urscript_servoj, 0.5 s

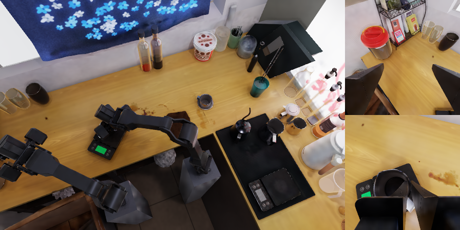R joints 49 106 79 -28 13 22, 336 126 115, 53 28 -80, 42 -91 -4, 4. L joints 45 69 74 -44 0 0, 248 461 291, 55 56 -62, 71 -70 -1, 86. Camera -195 17 1143, 40 -15 -90, -36 -93 0
servoj([0.8614, 1.8560, 1.3854, -0.4956, 0.2217, 0.3788]) # right
rq_move(244) # right
servoj([0.7900, 1.2050, 1.2946, -0.7597, -0.0028, 0.0059]) # left
rq_move(0) # left

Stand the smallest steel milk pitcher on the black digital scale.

servoj([0.8600, 1.8649, 1.3573, -0.4603, 0.2211, 0.3828]) # right
rq_move(255) # right
